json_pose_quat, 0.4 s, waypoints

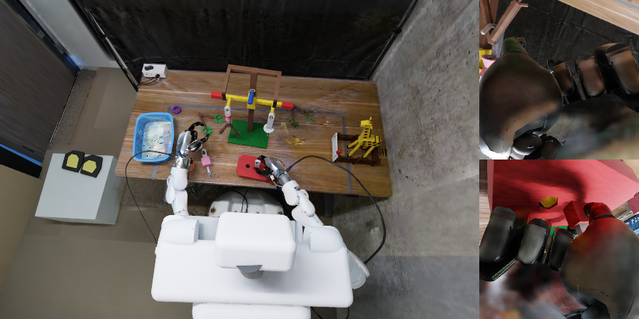R 381 -30 70, 11 65 -75, -99 17 -1, 18, tips -25 -147 237, -25 -174 238, -7 -144 142, 13 -145 137, 32 -150 128. L 517 236 177, 62 -73 -28, 79 55 27, 46, tips -37 141 234, -37 197 234, -12 152 144, 5 158 133, 24 163 123. Camera -47 28 1254, 36 2 -93, 6 -100 0
{"right": {"position": [0.381, -0.030, 0.070], "rotation": [0.270, -0.605, 0.715, 0.224], "gripper": 0.018, "thumb": [-0.025, -0.147, 0.237], "index": [-0.025, -0.174, 0.238], "middle": [-0.007, -0.144, 0.142], "ring": [0.013, -0.145, 0.137], "little": [0.032, -0.150, 0.128]}, "left": {"position": [0.517, 0.236, 0.177], "rotation": [0.573, 0.439, 0.670, -0.172], "gripper": 0.046, "thumb": [-0.037, 0.141, 0.234], "index": [-0.037, 0.197, 0.234], "middle": [-0.012, 0.152, 0.144], "ring": [0.005, 0.158, 0.133], "little": [0.024, 0.163, 0.123]}}

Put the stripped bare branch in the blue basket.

{"right": {"position": [0.381, -0.029, 0.069], "rotation": [0.266, -0.604, 0.716, 0.226], "gripper": 0.038}, "left": {"position": [0.518, 0.224, 0.174], "rotation": [0.572, 0.442, 0.669, -0.172], "gripper": 0.036, "thumb": [-0.036, 0.144, 0.233], "index": [-0.037, 0.196, 0.234]}}
